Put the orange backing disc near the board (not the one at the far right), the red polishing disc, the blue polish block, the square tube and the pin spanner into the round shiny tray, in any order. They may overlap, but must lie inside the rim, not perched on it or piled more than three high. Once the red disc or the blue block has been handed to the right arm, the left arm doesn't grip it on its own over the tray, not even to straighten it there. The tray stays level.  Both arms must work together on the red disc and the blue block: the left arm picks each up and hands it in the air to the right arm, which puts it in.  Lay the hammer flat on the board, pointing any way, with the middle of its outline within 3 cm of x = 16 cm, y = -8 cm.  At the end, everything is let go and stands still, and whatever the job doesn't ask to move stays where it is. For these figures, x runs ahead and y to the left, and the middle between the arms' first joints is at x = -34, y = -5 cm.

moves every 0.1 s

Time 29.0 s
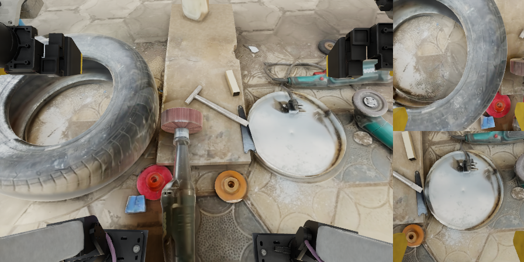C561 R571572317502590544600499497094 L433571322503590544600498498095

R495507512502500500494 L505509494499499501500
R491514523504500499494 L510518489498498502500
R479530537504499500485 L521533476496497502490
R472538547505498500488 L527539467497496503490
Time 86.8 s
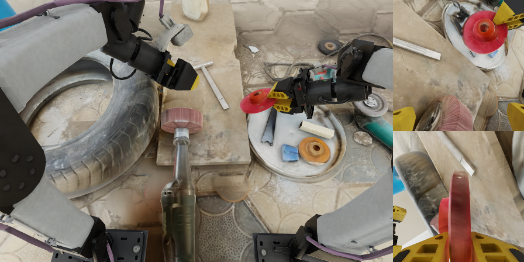C561 R548618336424556532542580458016 L492598340570570511555455430084

R553547506523507495500 L414481484504462534513
R544552506520506494500 L412484484503461534507
R527546505515504495500 L417487485502464531500
R515537504511502497500 L423487485502466529500
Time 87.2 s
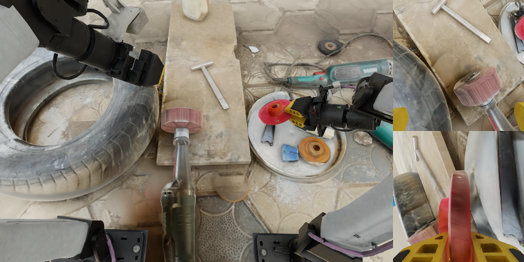C561 R562632336430554547543584467016 L468587336539583539586482453093

R507528504508501498500 L442491489501474522500
R504525503505500500500 L458491493502481516500
R501526500501500501500 L474494497501488510500
R500526498 L484497499501493506500
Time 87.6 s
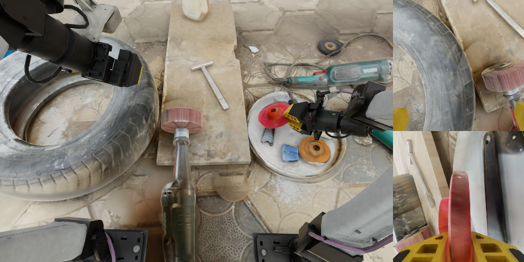C561 R563639337431553549545585471016 L456584333520587545595495468093

R499520497 L491499500501496504500
R499514497 L494499501501497503500
R499509497 L495499501501497502500
R499508497 L496499501501497502500
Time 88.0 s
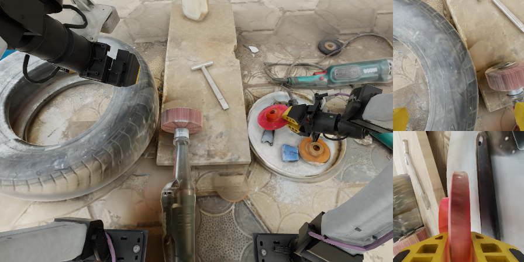C561 R563641337431553549545585472016 L455584333517587546595497470093

R498508496498500503514 L497499501
R498507496498500503514 L498499501
R499505497498500502510
R499503498
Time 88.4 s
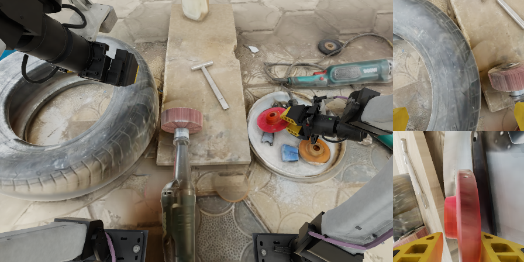C561 R563643336430552549543585471029 L454584333515587546596498472093

R499502499
hold
R505502492
R510503486499499500500
R516503482
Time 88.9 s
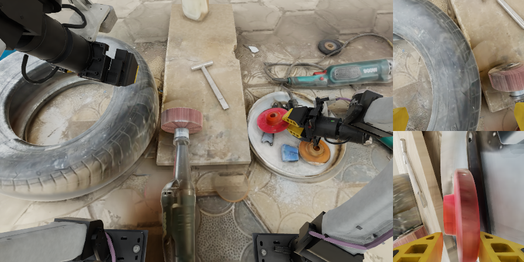C561 R565643335430552549543585471029 L454584333515587547596498472093

R517503481497499501500
R512489486497499502500
R508475491497499502500
R496456491497499502523
